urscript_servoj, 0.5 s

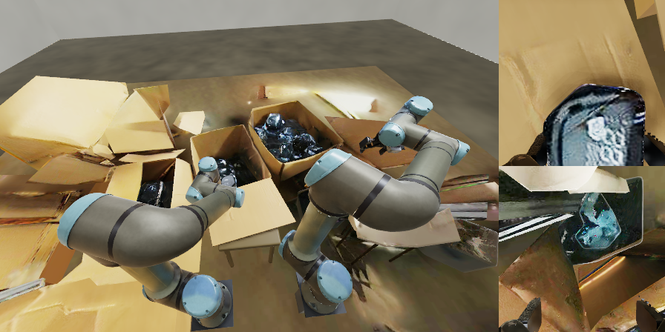R joints 37 -83 92 -109 -79 -41, 498 -571 626, 25 0 -97, 17 98 5, 88. L joints 69 -85 129 -134 -91 -11, 438 193 398, 0 -1 -100, 16 99 -1, 87. Camera -123 53 1306, 66 -4 -75, -9 -100 -3
servoj([0.6490, -1.4457, 1.6061, -1.8993, -1.3743, -0.7159]) # right
rq_move(0) # right
servoj([1.2078, -1.4906, 2.2468, -2.3380, -1.5842, -0.1983]) # left
rq_move(2) # left

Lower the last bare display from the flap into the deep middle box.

servoj([1.2076, -1.4703, 2.2583, -2.3675, -1.5842, -0.1978]) # left
rq_move(0) # left
